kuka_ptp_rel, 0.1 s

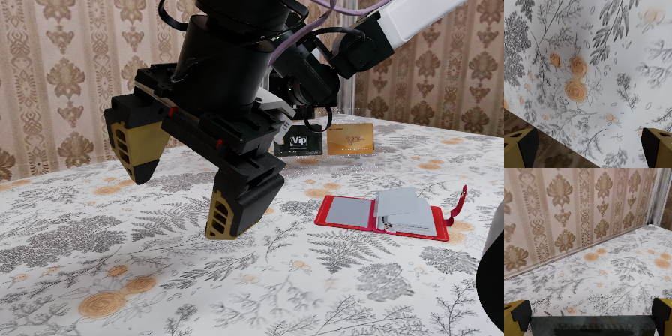R joints 44 140 107 -10 78 42, 501 -47 138, 79 -60 -14, -60 -80 1, 84. L joints 12 67 44 -43 -1 87, 256 367 110, 39 11 -91, -88 -24 -40, 75. Camera -8 536 228, 69 -65 -30, -69 -73 0

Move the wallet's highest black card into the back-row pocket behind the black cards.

R: PTP_REL {A1 0.11, A2 0.18, A3 0.35, A4 -0.58, A5 0.07, A6 0.33}
R: GRIP(81.5)
L: GRIP(76.0)
